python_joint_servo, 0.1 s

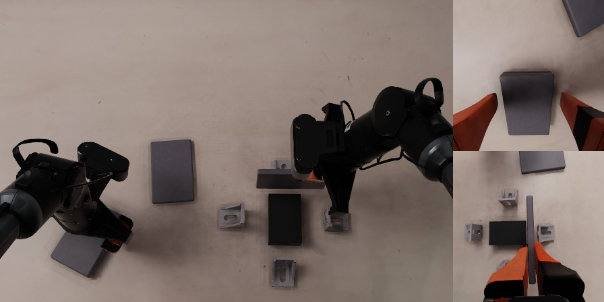R joints 14 110 -72 30 57 -93, 340 -122 94, -1 40 -92, 100 -2 -2, 9. L joints -18 104 -52 -2 45 14, 280 216 27, 0 0 -100, -46 -89 0, 91. Camera 60 5 899, 37 0 -93, -1 -100 0
right.servo_j([0.243, 1.923, -1.261, 0.517, 0.991, -1.623])
right.gripper.move(0.009)
left.servo_j([-0.314, 1.816, -0.910, -0.033, 0.780, 0.253])
left.gripper.move(0.091)

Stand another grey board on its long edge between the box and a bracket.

right.servo_j([0.257, 1.964, -1.222, 0.542, 0.900, -1.661])
right.gripper.move(0.000)
left.servo_j([-0.310, 1.830, -0.905, -0.045, 0.753, 0.273])
left.gripper.move(0.092)
